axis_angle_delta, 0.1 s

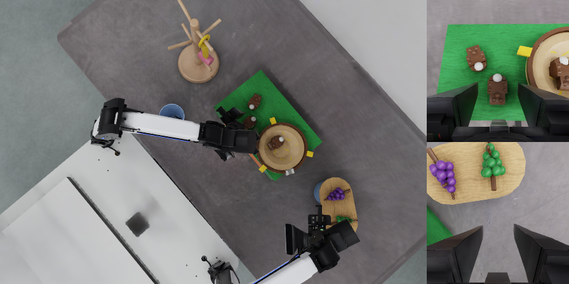R 321 -371 182, 24 -6 -97, -65 -75 -12, 43. L 383 2 159, 63 -1 -78, -3 -100 -1, 54. Camera 176 -70 1286, 7 9 -99, 75 -66 0

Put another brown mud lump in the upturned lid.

right position: 0.0 0.0 0.0; gripper: 4.2
left position: 0.3 0.0 -0.9; rotation: -0.73 -0.66 -0.18 0.5; gripper: 5.4
